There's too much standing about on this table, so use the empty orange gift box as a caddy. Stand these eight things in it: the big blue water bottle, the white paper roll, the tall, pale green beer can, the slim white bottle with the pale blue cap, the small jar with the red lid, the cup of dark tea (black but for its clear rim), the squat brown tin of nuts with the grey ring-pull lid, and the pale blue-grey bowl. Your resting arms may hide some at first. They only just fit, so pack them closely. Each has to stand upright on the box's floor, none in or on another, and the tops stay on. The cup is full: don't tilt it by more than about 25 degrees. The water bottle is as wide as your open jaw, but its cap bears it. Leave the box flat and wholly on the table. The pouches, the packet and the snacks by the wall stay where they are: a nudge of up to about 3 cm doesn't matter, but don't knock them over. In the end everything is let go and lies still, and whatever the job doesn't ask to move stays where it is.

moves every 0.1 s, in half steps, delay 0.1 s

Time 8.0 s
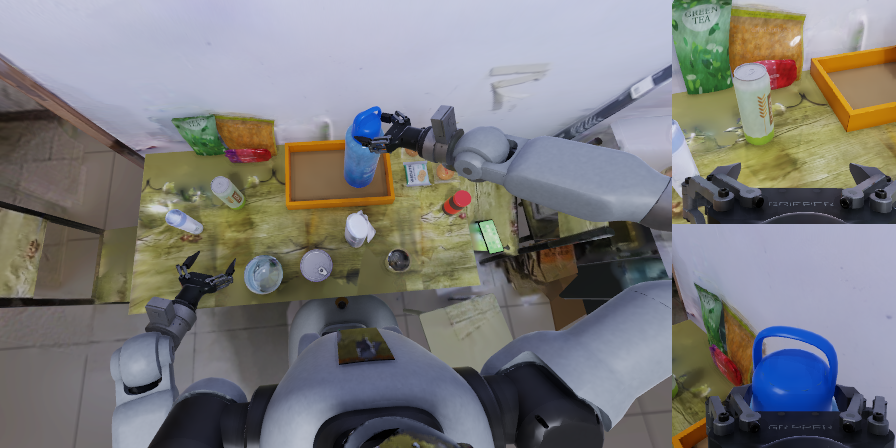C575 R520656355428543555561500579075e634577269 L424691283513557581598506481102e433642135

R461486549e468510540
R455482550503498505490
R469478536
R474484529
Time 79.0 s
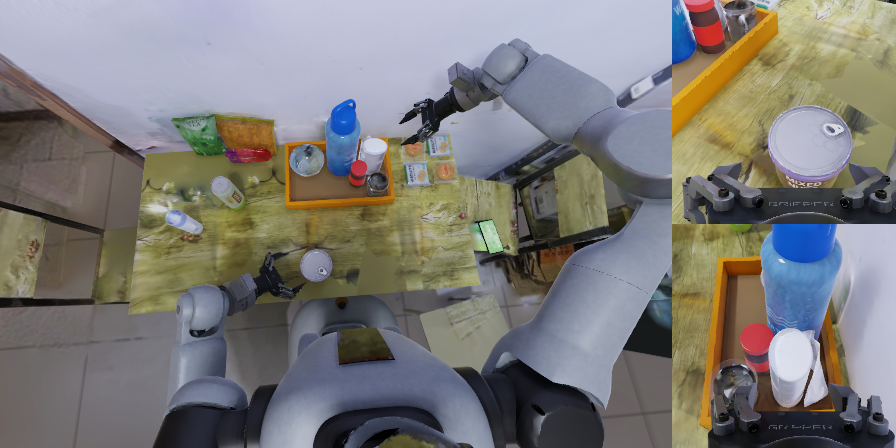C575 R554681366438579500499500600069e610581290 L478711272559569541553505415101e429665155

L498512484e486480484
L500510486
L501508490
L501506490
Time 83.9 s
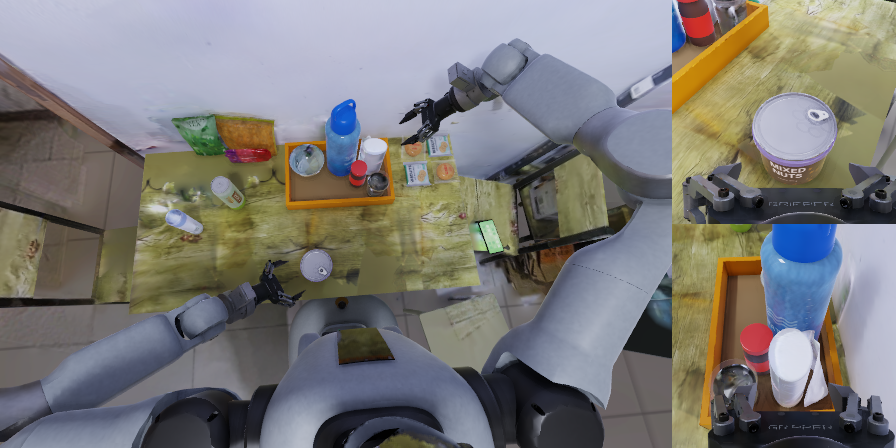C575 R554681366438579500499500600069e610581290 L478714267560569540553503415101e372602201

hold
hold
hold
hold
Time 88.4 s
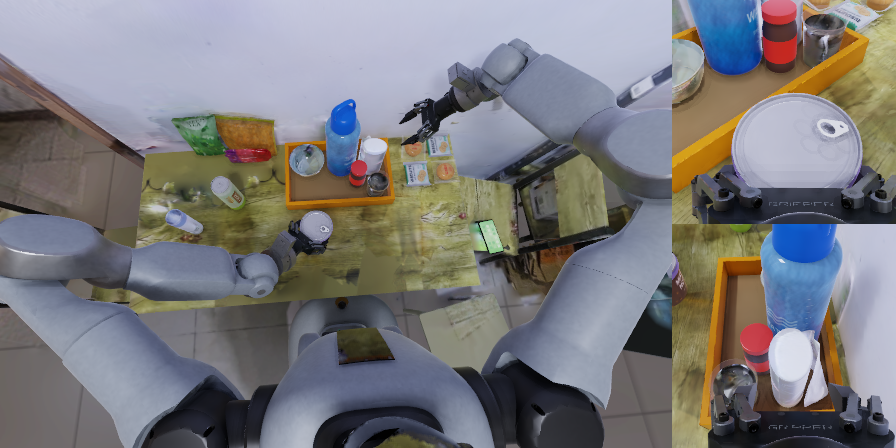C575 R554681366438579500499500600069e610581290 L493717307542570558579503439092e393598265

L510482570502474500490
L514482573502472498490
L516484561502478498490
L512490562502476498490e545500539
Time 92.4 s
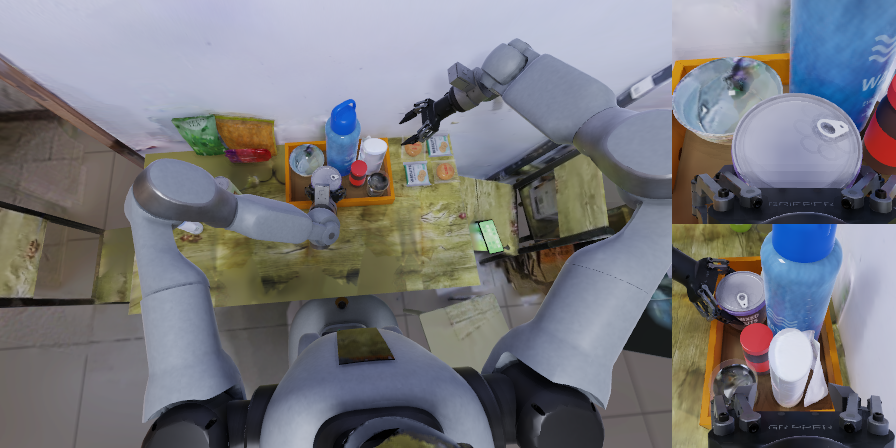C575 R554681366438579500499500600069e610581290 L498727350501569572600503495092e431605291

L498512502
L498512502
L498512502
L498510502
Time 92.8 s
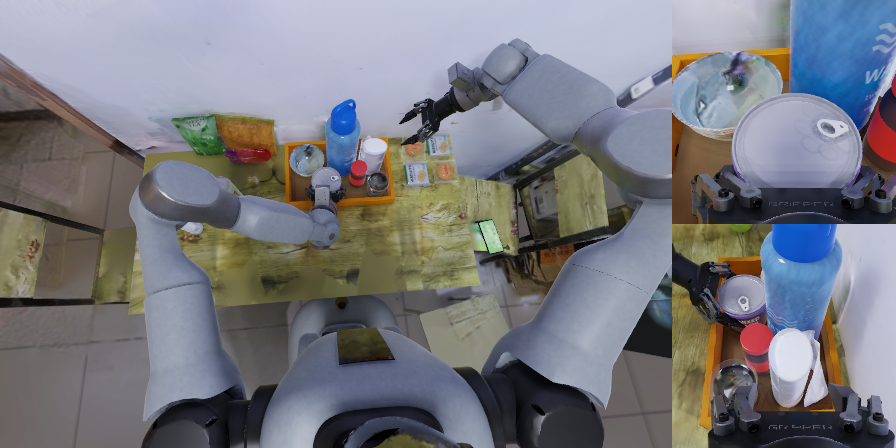C575 R554681366438579500499500600069e610581290 L498729351501569572600503495092e432607291

L496506501
Le506492503
Le506492503
hold
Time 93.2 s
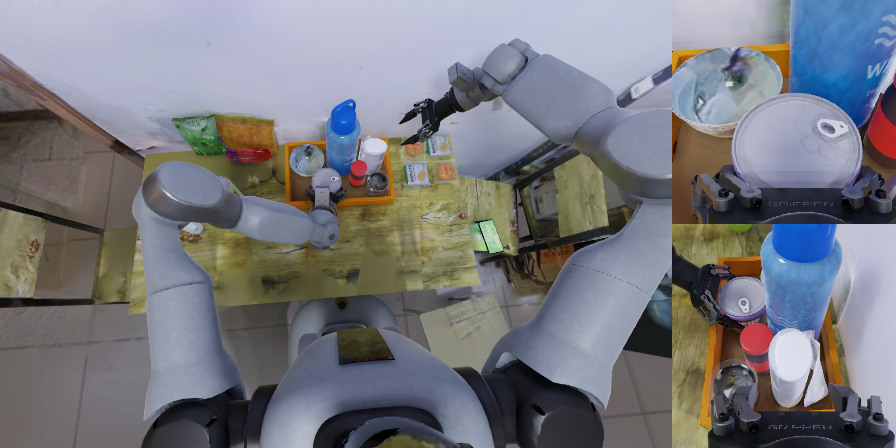C575 R554681366438579500499500600069e610581290 L498730350501569572600503495092e433607291

hold
hold
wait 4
L500498498500500500514
L500498498500500500510
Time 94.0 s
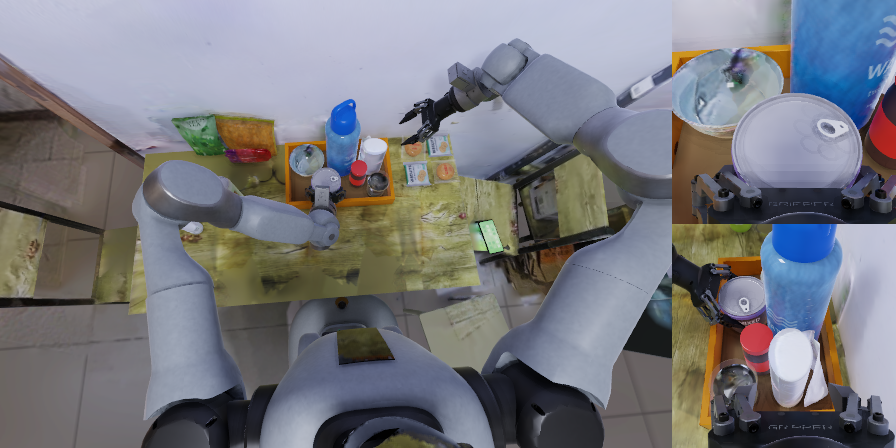C575 R554681366438579500499500600069e610581290 L498730351501569573600503495093e433606291

L499492490498500500508
L499488482
L500478472
L501474466
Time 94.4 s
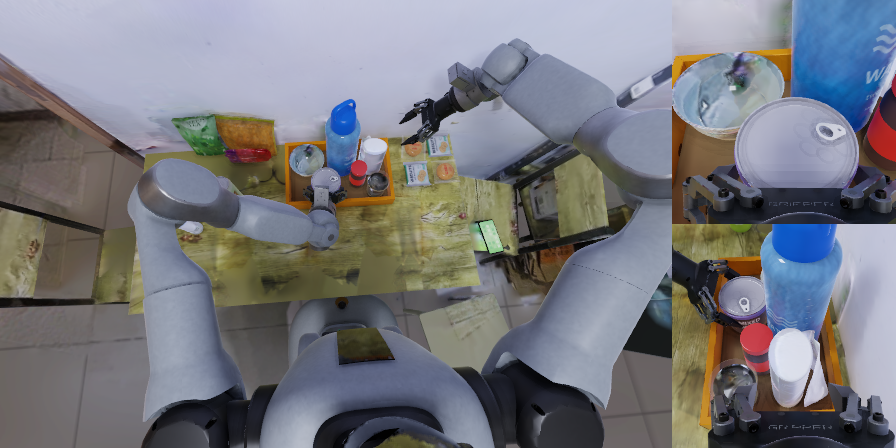C575 R554681366438579500499500600069e610581290 L498728349501569573600503495101e432604291

L499460451
L498450439
L500442427
L501440423e466472485
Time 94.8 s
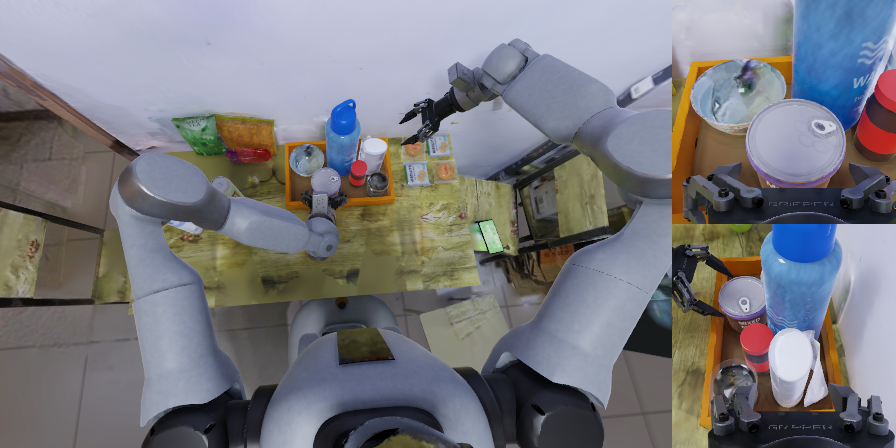C575 R554681366438579500499500600069e610581290 L497718341501568573600503496101e430598290

L501464448e471492488
L504492474
L501502494
hold
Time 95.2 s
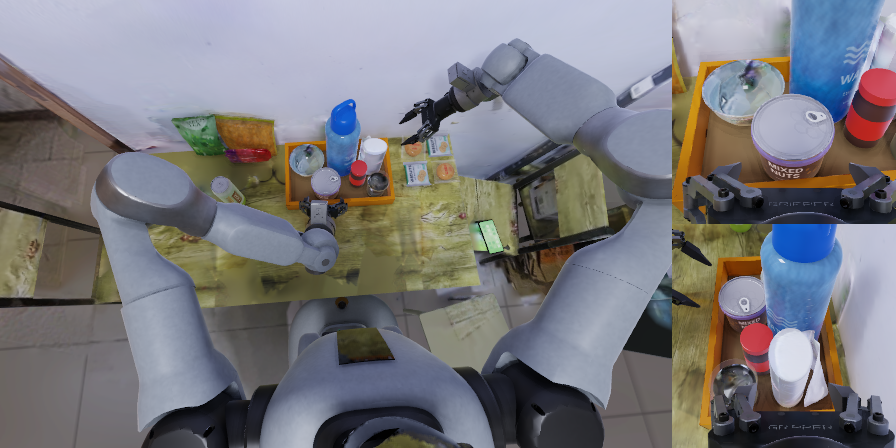C575 R554681366438579500499500600069e610581290 L497712333501569572600503495101e426595288

hold
L501502496
hold
L474492486500504500473
L447484474500506500473
L447488474498504502479
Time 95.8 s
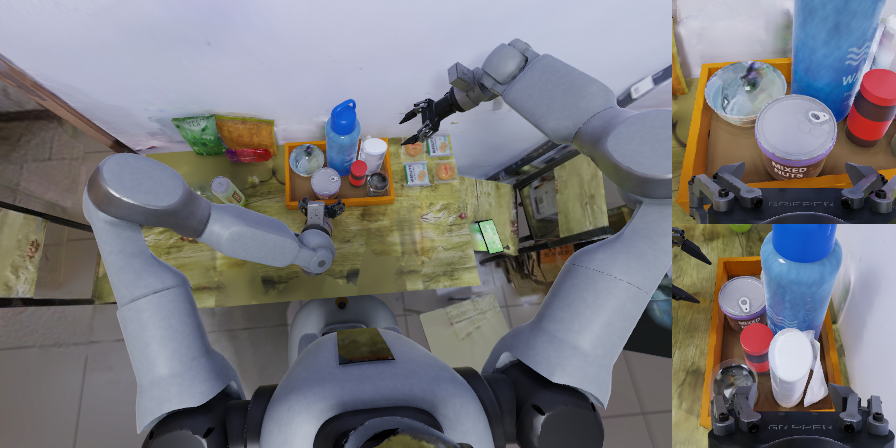C575 R554681366438579500499500600069e610581290 L494711332503569573600503494087e422594287

L453488473498506500494e433492460
L445484474498508500500e417490446
L428488468
L456488480498504500500
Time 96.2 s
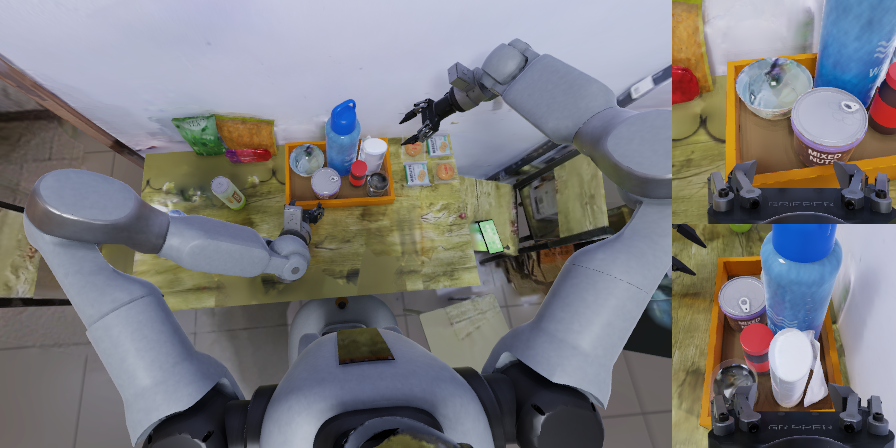C575 R554681366438579500499500600069e610581290 L482708327505569572599503490074e408590278

L454490479498506500500
L444486480498506500500
L429486474498504500500e428478419
L454488481e448490438
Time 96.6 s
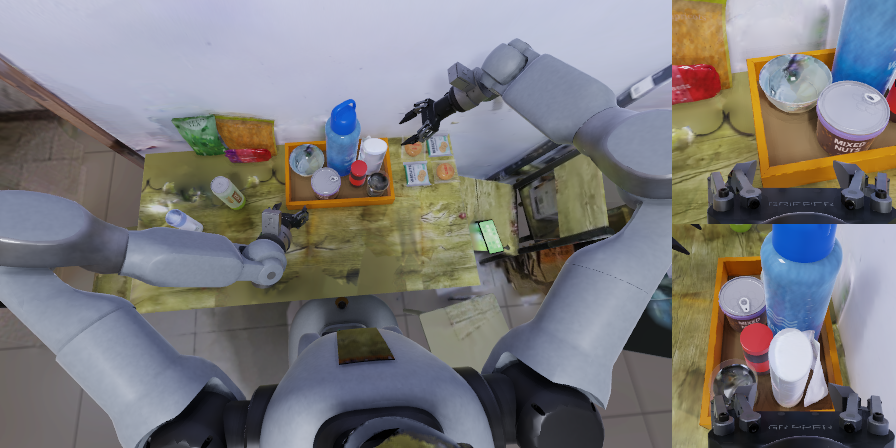C575 R554681366438579500499500600069e610581290 L471705323508570571599503486074e397585267

L452492481498502500500
L444486482498506500500
L426488478498504502500
L452492483
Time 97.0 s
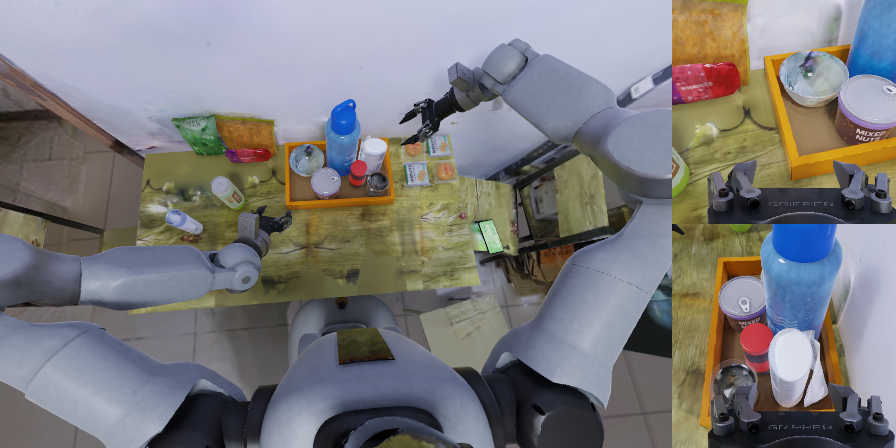C575 R554681366438579500499500600069e610581290 L460703320510571570598503483074e386582252

L454490485500504500500
L442486482500506500500e457500391
L426488480498504500500e455504373
L449492487
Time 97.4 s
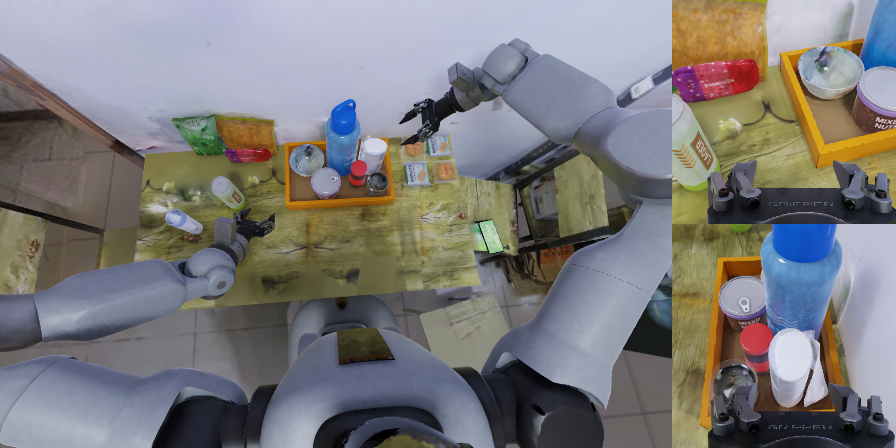C575 R554681366438579500499500600069e610581290 L449701316513571569598503479074e379580234

L447490491500502500500
L437488485498504500500
L424488483498504502500
L443490490
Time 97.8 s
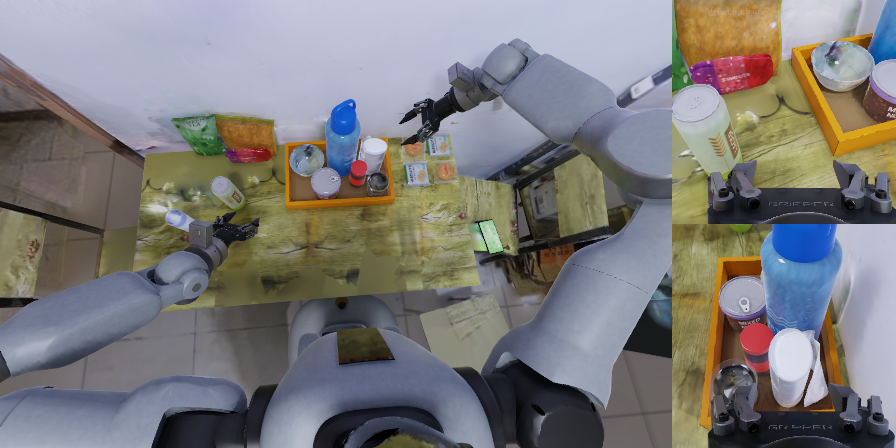C575 R554681366438579500499500600069e610581290 L438698312516572568597502475074e377575221

L441492488500502502500
L436490481500504500500
L418488482499504504500
L443492488
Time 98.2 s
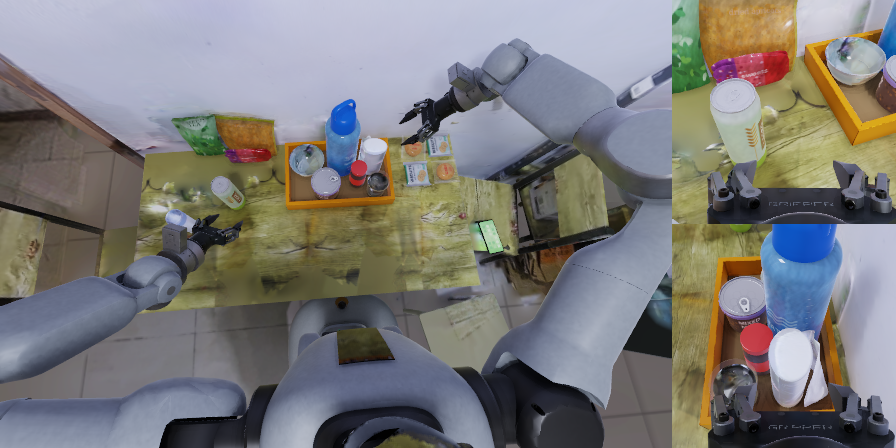C575 R554681366438579500499500600069e610581290 L427696309518572567596502472074e382563219

L443490488500502502500
L438490483498506500500
L418488482498506502500
L439490489
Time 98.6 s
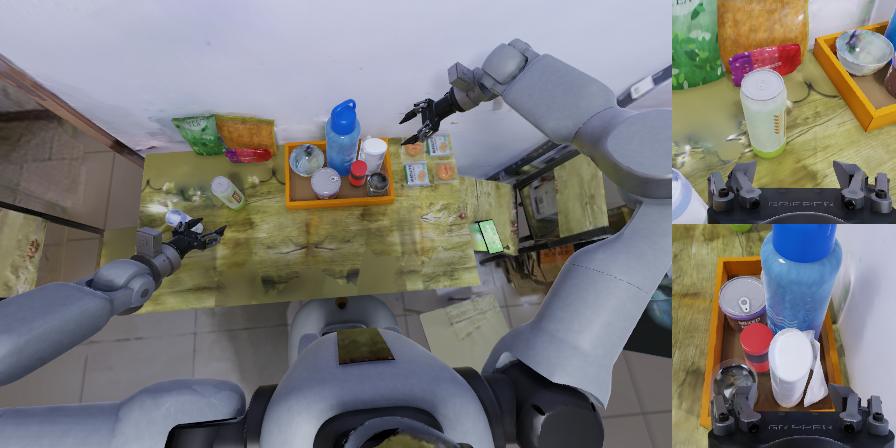C575 R554681366438579500499500600069e610581290 L416694306520573565595502469074e385556218

L439494489499502504500
L435492485500506502500
L418492482500506502500
L439494489
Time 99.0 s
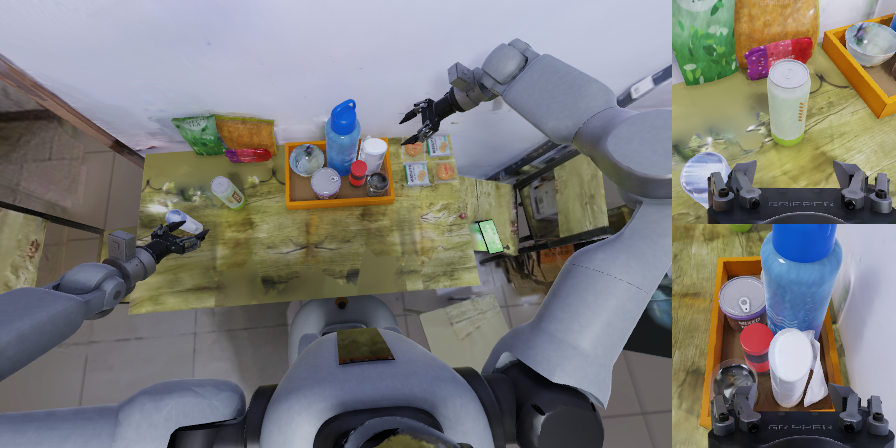C575 R554681366438579500499500600069e610581290 L404693302522573564594502465074e387553217

L439500491499504504500
L435502489500508502500
L423506487497506504500
L439506491
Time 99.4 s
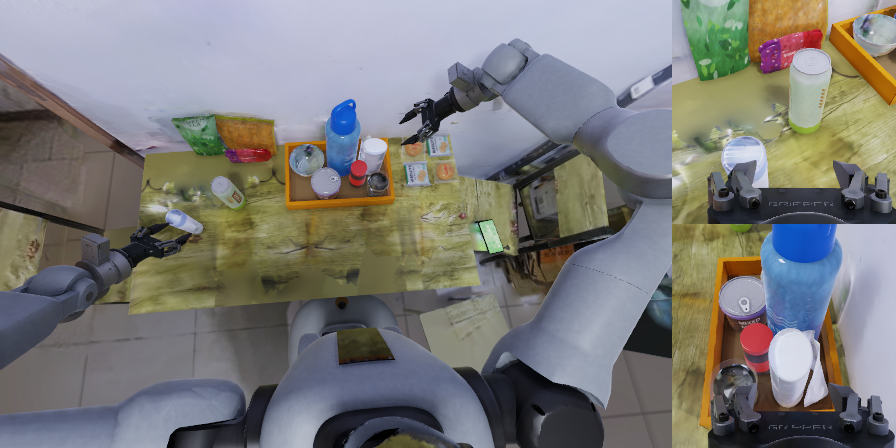C575 R554681366438579500499500600069e610581290 L393693300525574563592503461074e387554217

L454510498500502502500
L462516499500504500500
L466516499
L471510504
